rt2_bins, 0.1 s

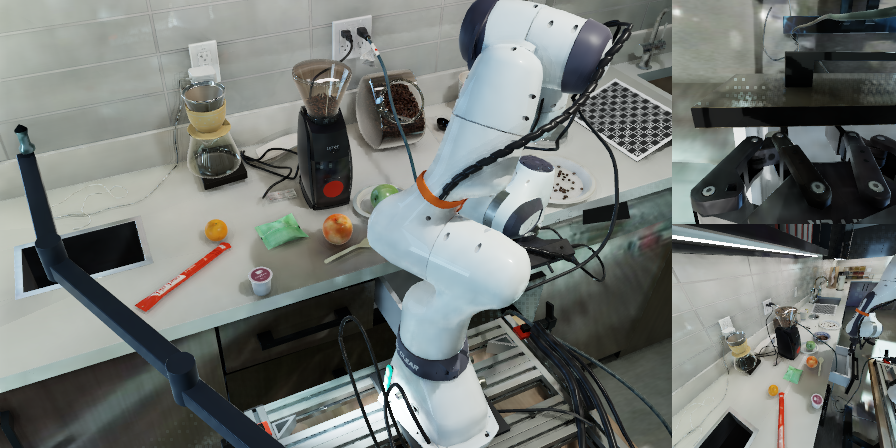R 217 -338 -66, 5 1 -100, 3 100 1, 44. Camera -576 432 966, 71 -31 -64, -41 -91 0

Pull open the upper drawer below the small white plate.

0 120 128 128 128 129 128 127
